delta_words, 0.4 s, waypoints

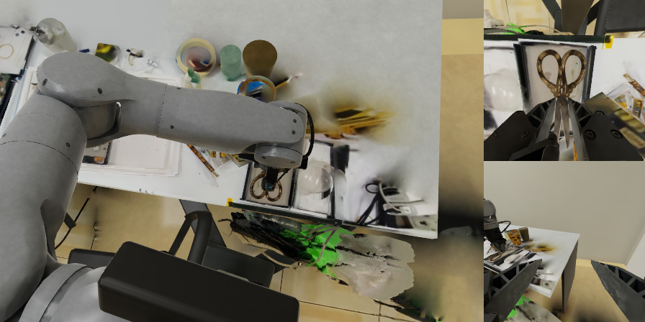R 515 641 -5, -17 27 95, 98 0 17, 78. L 65 827 215, 2 100 5, -99 1 17, 20. Camera 864, 0 97 26, 100 0 0

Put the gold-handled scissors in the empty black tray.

L left 1 down 5 away 3 tipaway 0 open 15
